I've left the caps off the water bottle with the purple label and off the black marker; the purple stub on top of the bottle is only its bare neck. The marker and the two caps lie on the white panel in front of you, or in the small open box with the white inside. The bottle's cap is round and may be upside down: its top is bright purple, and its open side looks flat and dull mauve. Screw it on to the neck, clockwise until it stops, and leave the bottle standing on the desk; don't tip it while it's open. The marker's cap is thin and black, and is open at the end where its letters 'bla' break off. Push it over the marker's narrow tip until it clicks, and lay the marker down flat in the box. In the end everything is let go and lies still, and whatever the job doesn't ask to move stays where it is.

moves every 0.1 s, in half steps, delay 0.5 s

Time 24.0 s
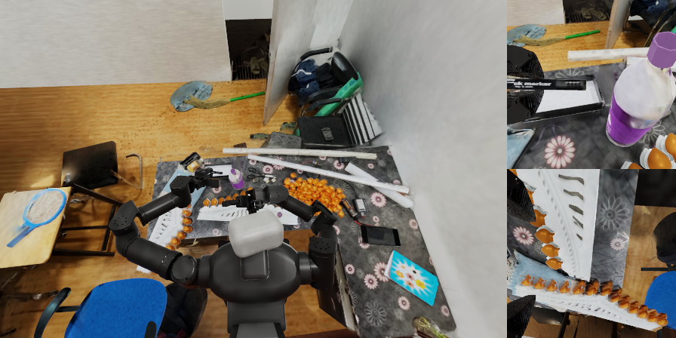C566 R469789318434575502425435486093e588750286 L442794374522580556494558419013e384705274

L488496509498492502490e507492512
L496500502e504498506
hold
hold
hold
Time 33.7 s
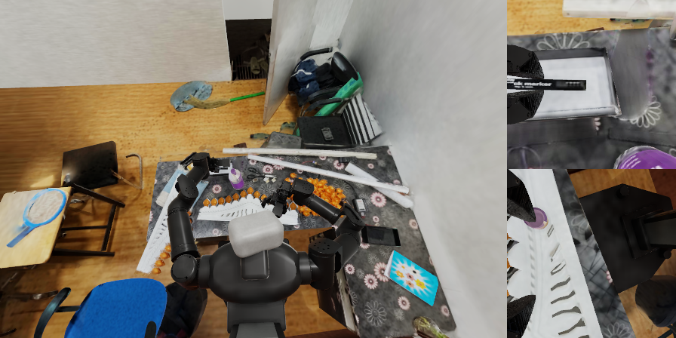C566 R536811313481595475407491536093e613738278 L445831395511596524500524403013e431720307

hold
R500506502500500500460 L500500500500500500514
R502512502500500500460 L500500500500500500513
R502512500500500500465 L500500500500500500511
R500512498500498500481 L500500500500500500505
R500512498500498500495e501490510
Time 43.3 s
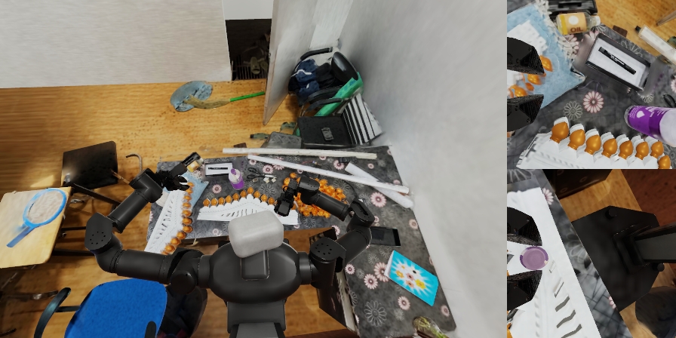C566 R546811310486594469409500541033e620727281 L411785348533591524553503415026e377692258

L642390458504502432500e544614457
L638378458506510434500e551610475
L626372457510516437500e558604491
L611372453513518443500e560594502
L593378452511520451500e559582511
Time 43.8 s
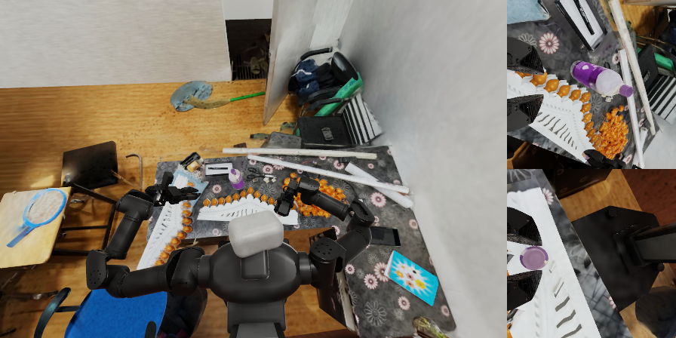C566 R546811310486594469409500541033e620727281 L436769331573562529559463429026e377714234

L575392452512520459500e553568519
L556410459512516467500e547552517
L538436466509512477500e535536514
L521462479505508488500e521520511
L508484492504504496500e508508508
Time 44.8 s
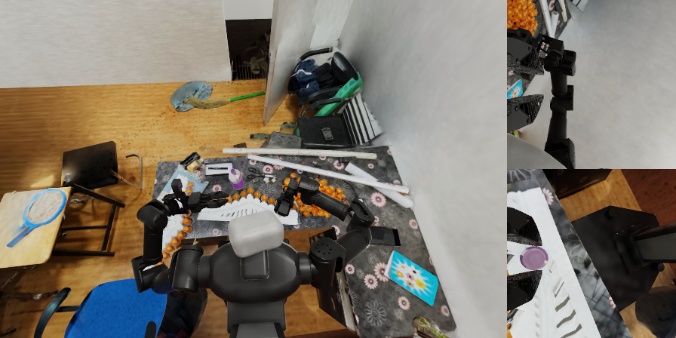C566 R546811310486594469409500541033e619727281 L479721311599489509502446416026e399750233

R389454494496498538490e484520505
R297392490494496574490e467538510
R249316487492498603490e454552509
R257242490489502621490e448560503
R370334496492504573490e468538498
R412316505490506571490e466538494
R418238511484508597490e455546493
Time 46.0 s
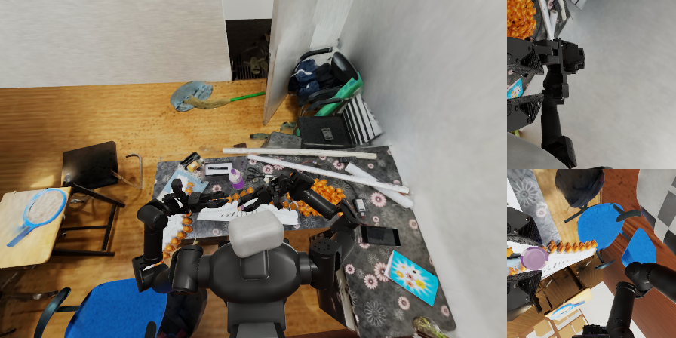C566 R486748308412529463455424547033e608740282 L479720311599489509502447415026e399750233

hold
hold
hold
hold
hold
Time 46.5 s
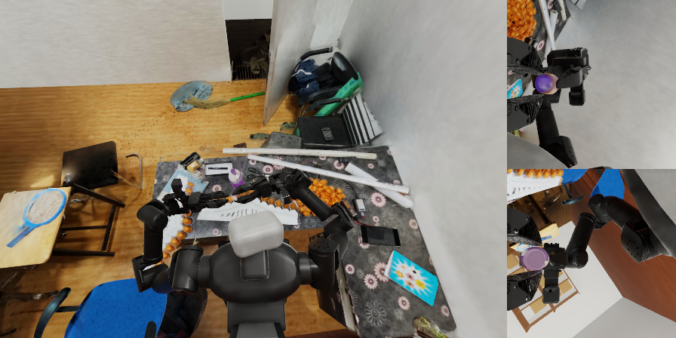C566 R483720311406494466486416553033e602746281 L479720311599489509502447415026e399750233

hold
L506502502500500500526
L510504501500500500526
L512506503500500500519
L510506503500500500507
L508504504
L508502504
L508500502
L510498501
L510498501
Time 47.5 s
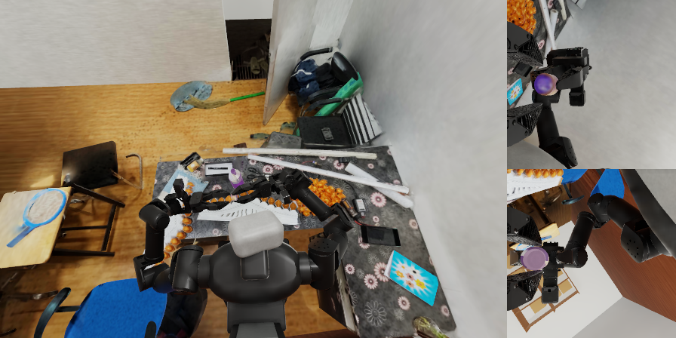C566 R483720311406494466486416553033e602746281 L481721311599489508501446416050e400751234

L510498501
L510500501
L510500501
L510500501
L508498502
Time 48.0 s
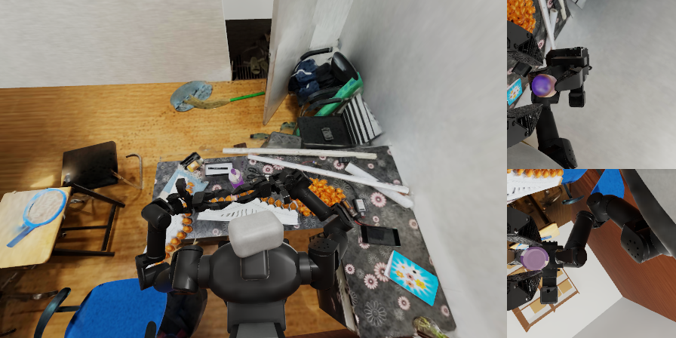C566 R483720311406494466486416553033e602746281 L483721311599489509501446416051e401752234

L504498500
L502500500
hold
hold
hold
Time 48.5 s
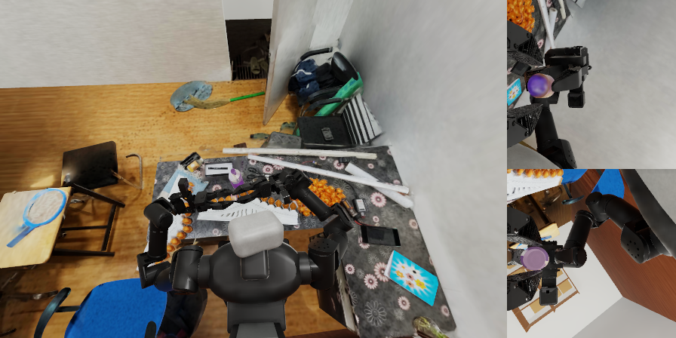C566 R483720311406494466486416553033e602746281 L486721311599489509501446416051e402752235

L500498502500500500460
L500496502500500500460
L500496502500500500460
L500498502500500500468
L498498500500500500468
L498500500500500500468
hold
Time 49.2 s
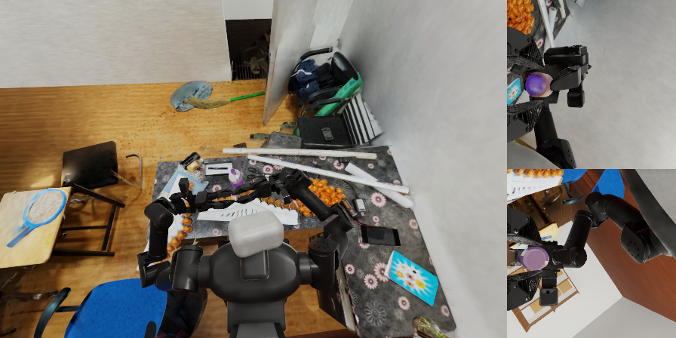C566 R483720311406494466486416553033e602746281 L487721311599489508501447415037e402752236

hold
R502500498500500500540
R502500500500500500540
R506500502498500500540
R508500504500500500540
R510500503500500500526
R512500505500500500516
R512498505500500500506
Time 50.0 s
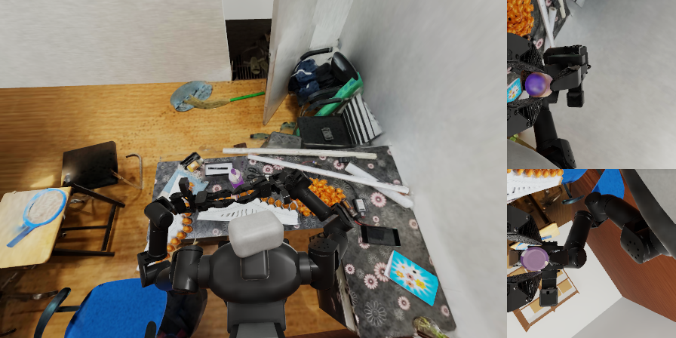C566 R483720311406494466486416553044e602746281 L487720311599489508501447415033e402752236

R510498507
R508496506
R504496504
R502496502
R502496502
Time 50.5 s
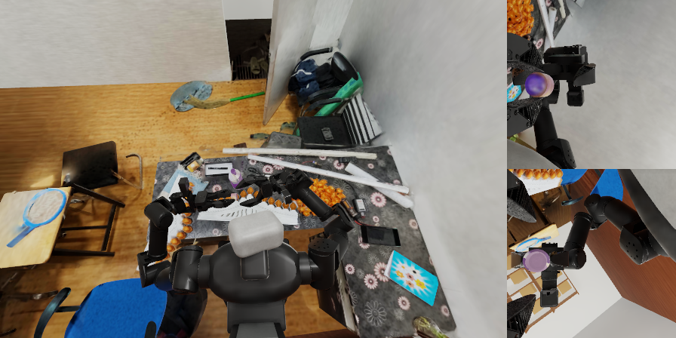C566 R485720311406494466485416553093e603746281 L486720311599489508501447415033e402752236

R502496502
R502496502
R502496502
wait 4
R497510518494504496500e498502500
R488542567477514489500e490504505
R483592625459526480500e480508507
R485642661442534471500e471512512
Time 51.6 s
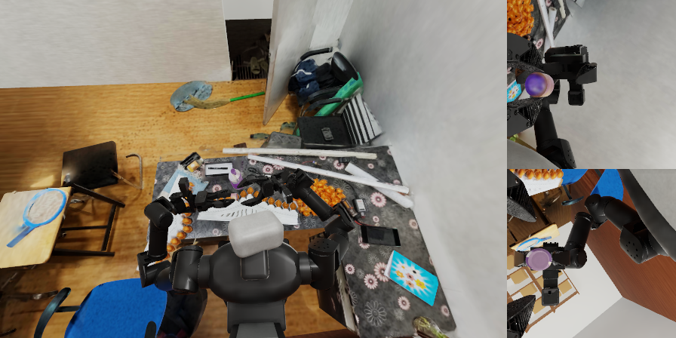C566 R486720312406494466486416553093e602746281 L486720312599489508501447415033e402752236

R498684670430540466500e467512512
R515714655426540464500e465512512
R533726624426538464500e465512512
R541708584434534468500e469510510
R541666548450526475500e474506508
R525602521469514484500e482504507
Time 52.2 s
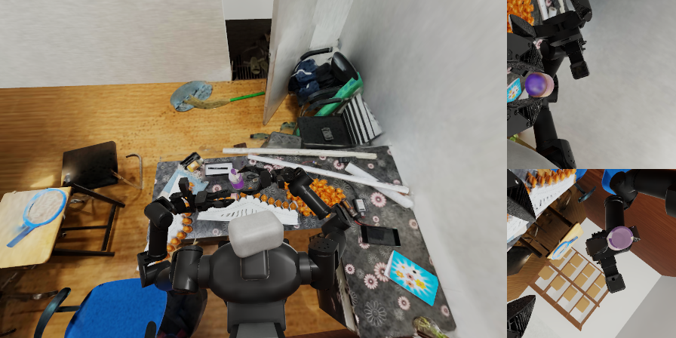C566 R484742339401503487488442580093e599747282 L486720312599489508501447415033e402752236

R508540508488504495500e490502505
R498506500
R496502498
R496504496
R496502496
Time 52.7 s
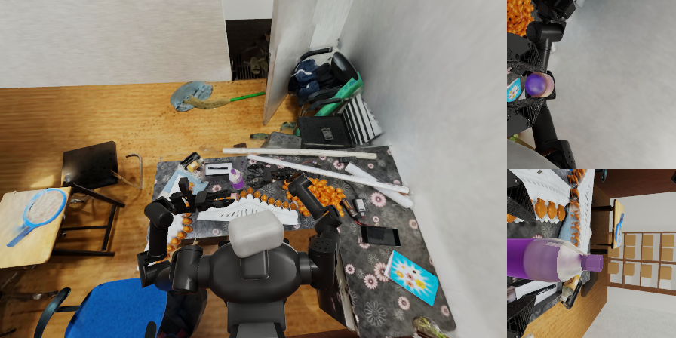C566 R493793364405531508508497600093e592749285 L486720312599489508501447415033e402752236

R498502496
R498502496
R496502496
R496502496
R498502496
R498502496
R498502496
R498502498
R498504498
R498504498 L502500502e502502502
R498502496 L506502508502502500490e503502512
R498502496 L515504515506504502490e504504526
R498502498 L525504519508506502490e506504538
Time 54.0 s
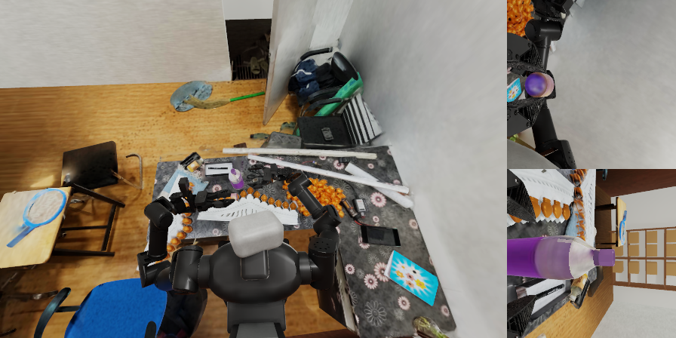C566 R493794365405531508508498600093e591749285 L486720312599489508501447416033e402752238

R500504498 L533506522510510503490e507504552
R500504498 L542512526512514507490e510502564
R500504498 L548514529517516509490e510498574
R500504498 L554518529519518513490e511492580
R500504498 L560526529521518517490e513486583
R498502498 L562532526523520523490e513478587
R498502498 L560540525524524527490e513468591
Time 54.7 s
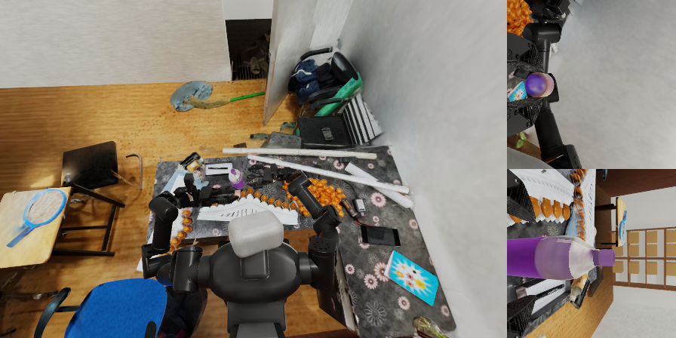C566 R493794365405530508508498600093e591749285 L492723317600493502498453412033e403752247

R498502498 L556548527526524533490e513460593
R498502498 L546560529528524538490e513452589
R498502496 L534564530529524542490e513444585
R498502496 L518568535529522546490e513438579
L498570540531522550490e512432573
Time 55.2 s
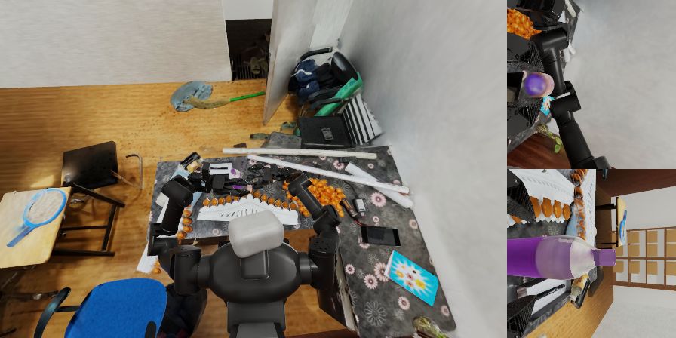C566 R493794365405531508508498600093e591749285 L504730325599509487491469406033e406749265

L479570549531520554490e512428565
L459564556529516554490e509426558
L443554561527514554490e509426548
L428542566527510556490e506428542
L418530569525508555490e506430534
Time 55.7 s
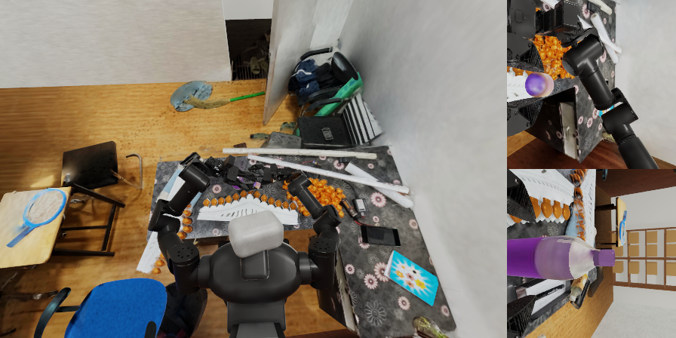C566 R493794365405530508507498600093e591749285 L512747334584549477480488403033e409736286

L416516565523506549490e504436526
L415506561521502545490e503442520
L421496553518502539490e501450514
L432492544514502531490e501458510
L450492531509500523490e500470506
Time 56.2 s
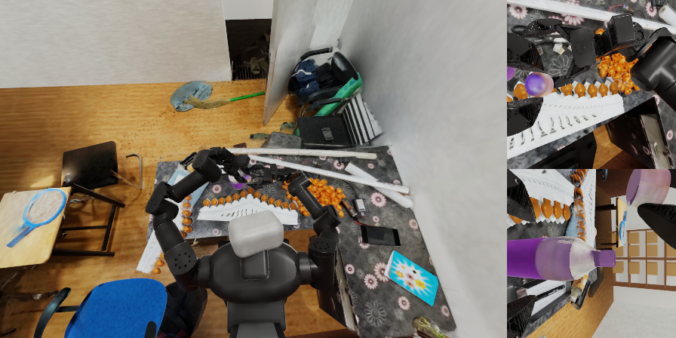C566 R493794364405531508507498600093e591749285 L497761350546588486470501405033e411719299

L469494518505498514490e502482504
L490496507e500492502
L498498504
hold
hold
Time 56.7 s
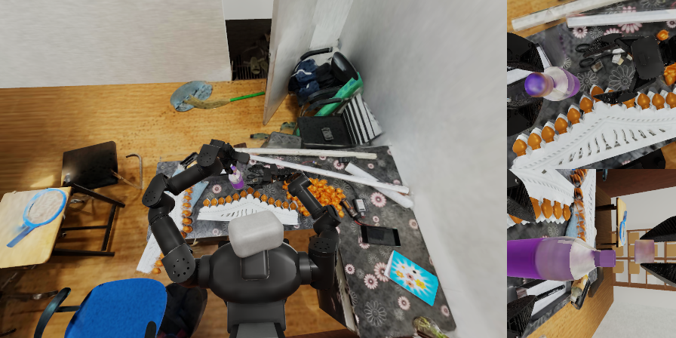C566 R493794364405531508507498600093e591749285 L476762364512599501467505406033e412706303

hold
hold
hold
R476508507e480504507
R423524515e433512520
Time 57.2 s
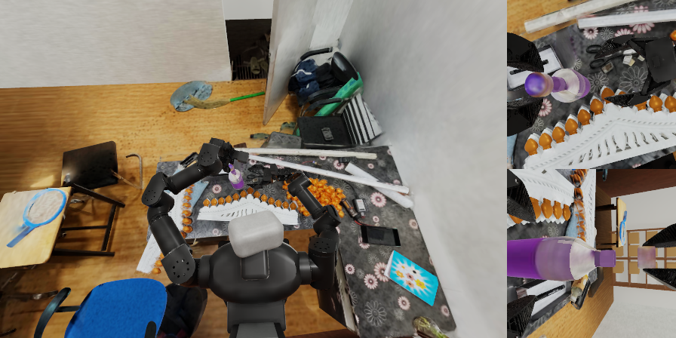C566 R493794364405531508507498600093e589750286 L475762365510600502467505406033e412704303

R376528511e395514526
R390518502e411508517
R450506503e460502508
R494500506
R502498506
R502498504
R502498504
R500496502
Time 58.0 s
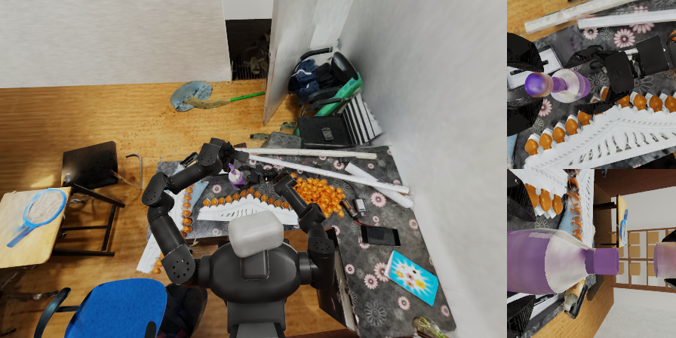C566 R473800365405531507507498600093e574752289 L475761365509600502467505406033e412704304

R500496502
hold
hold
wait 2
R500500502500500500460
R500500502500500500460
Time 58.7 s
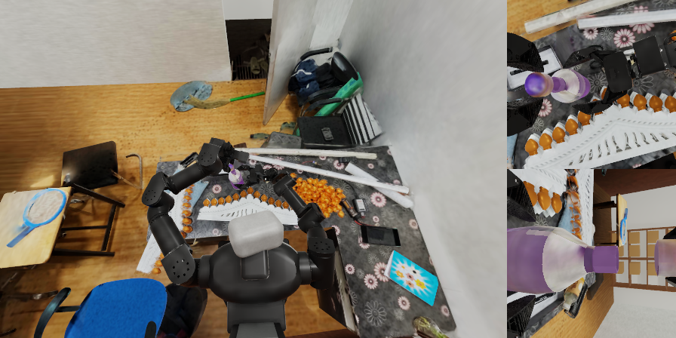C566 R473800366405531508507498600093e573751290 L475761365509600502467505406033e412704304

R500500500500500500460
R498498500500500500460
R498498500500500500460
R498498498500500500460
hold
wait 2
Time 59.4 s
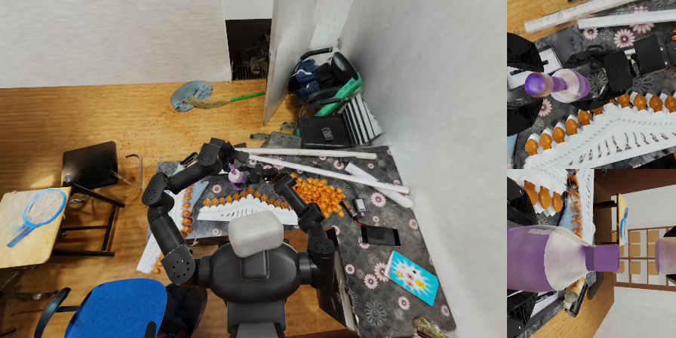C566 R473800366405531508508498600079e573751290 L475761365509600502467505406033e412704304

hold
L502512500
L504522500
L504528498
L502522498e498488500
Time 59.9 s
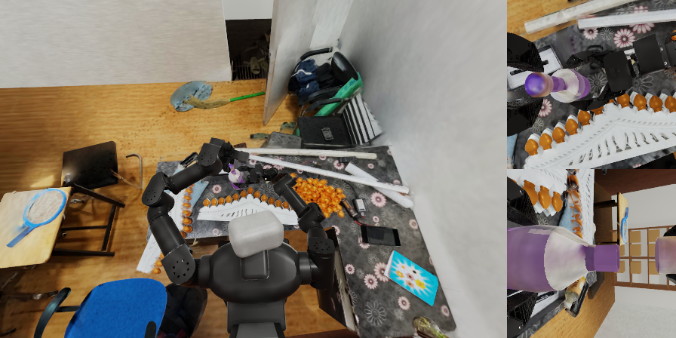C566 R473800366405531508508498600079e574751290 L475761365509600502467505406033e412704304

L502520498e498482502
L494516502
L496518500
L500518498
L500518496
L500516498
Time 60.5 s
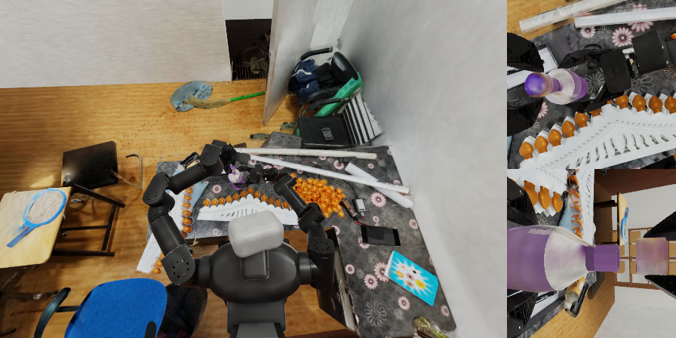C566 R473800366405531508508498600079e574751290 L476766365510599502467505406033e412705304

L500512498e500490500
L502512498e500488502
L500508500
L502510500
L502510500
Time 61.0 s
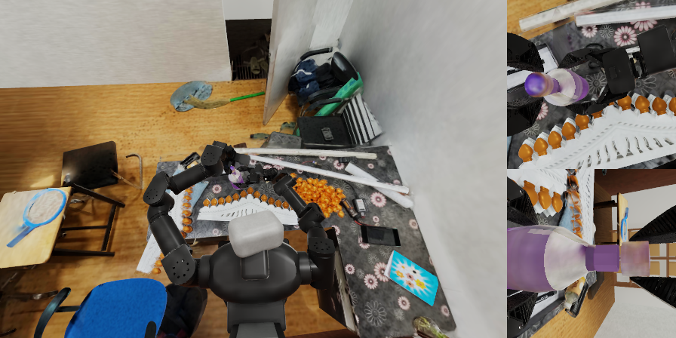C566 R473800366405531508508498600079e574751290 L476769366509600502467505406033e412704304

L502512500
L502512500
L502512500
L502512500
L502512500
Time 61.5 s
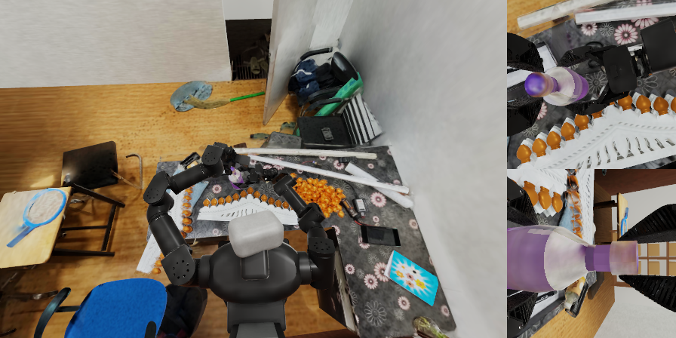C566 R473800366405531508508499600079e574751289 L476772366509600502467505406033e412703304

L502512500
L502514500
L502512500
L502512500
L502512500
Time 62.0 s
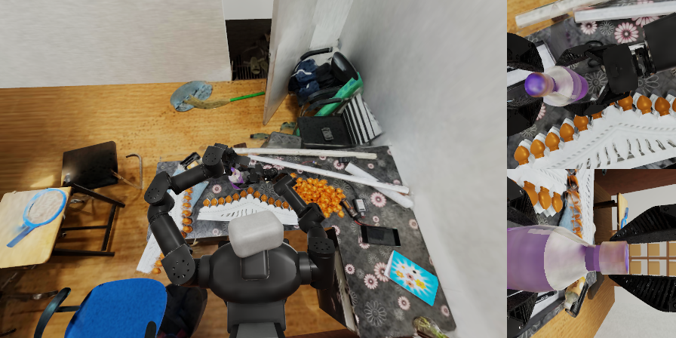C566 R473800366405531508508499600079e574751289 L476774366509600502467505406033e412704304

L502512500
L502512498
L502512498
L502512498
L502512498
L502512498
L502512498
L502512498
L502512498
L502512498
L502512498504530502490
L502512500506560502490
L500514498506568502490
L500514498506566502490
L500510498504566502490
L500508500504566502490
L502506500506566502490
L502504502506566502490
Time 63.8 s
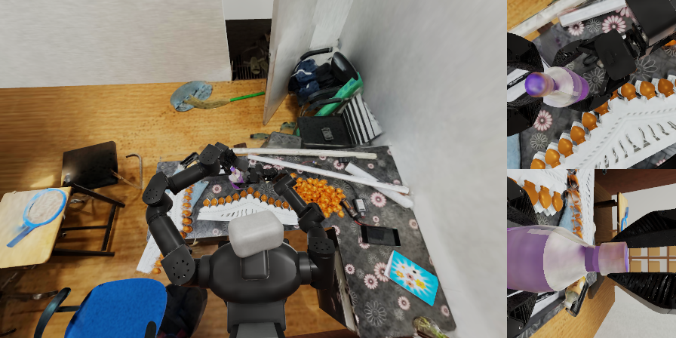C566 R473800367405531508508498600079e574751290 L477774366509600503441508419033e411704303

L502502502504564502490
L502504502504562502490
L502504502504556502490
L504502500504550502490
L504502500504550500490
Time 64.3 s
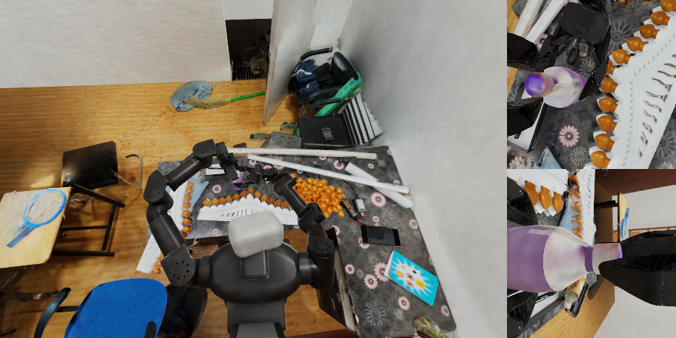C566 R473800366405531508508498600079e574751290 L477776366509600503403509477033e415701305

L504502500504550500490
L504502500504548502490
L506502500504550502490
L506502500502528500490
L504502500502512500490e504486502
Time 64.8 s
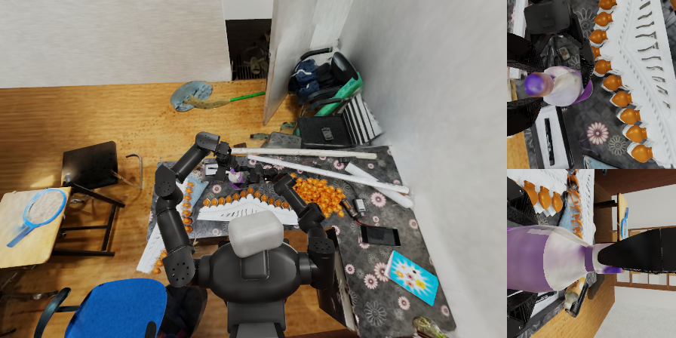C566 R473800366405531508508498600079e574751290 L477776366509600503404508525032e424699310

L504502500
L504502500
L504502500
L504502500
L504502500
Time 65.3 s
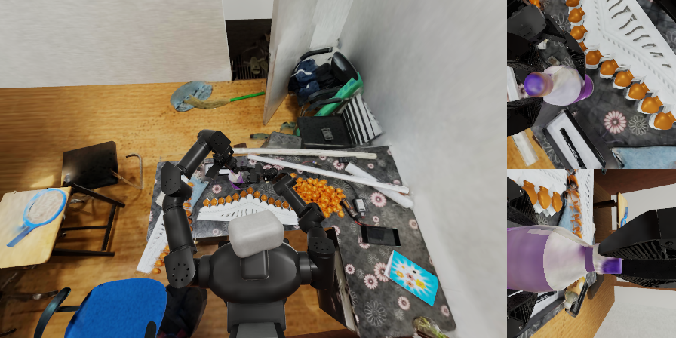C566 R473800366405531508508499600079e574751290 L477776366509600503418506558032e432696312

L504502500
L504502500
L504502500
L504502500
L504502500
L504502500
L504502500502520500490
L504502500502540502490
L504502500504550504490
L504502498506552504490e484450493
L502502498506534502490e486460493
L496504496502512504490
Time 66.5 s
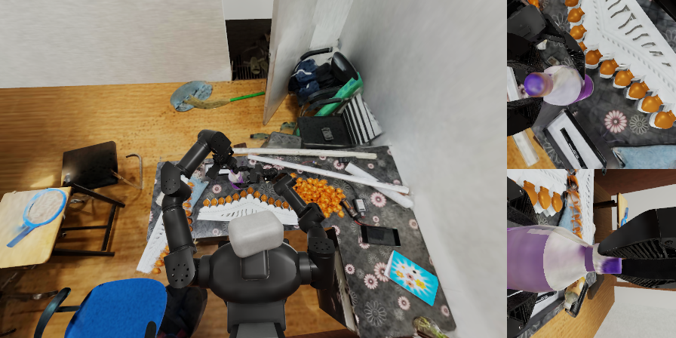C566 R473800366405531508508498600079e574751290 L477776366510600502420506560032e431695312

L498502496
hold
hold
hold
hold
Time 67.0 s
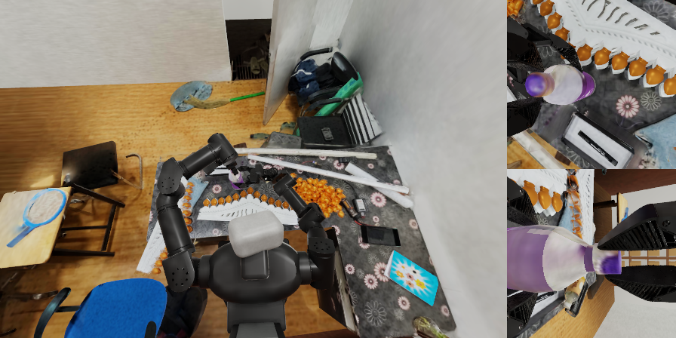C566 R473800366405531508508498600079e574751290 L478776366510599503444503582033e429687311

L500502498502520500490
L500502498502540500490
L498502496502528502490
L496502496500508502490
hold
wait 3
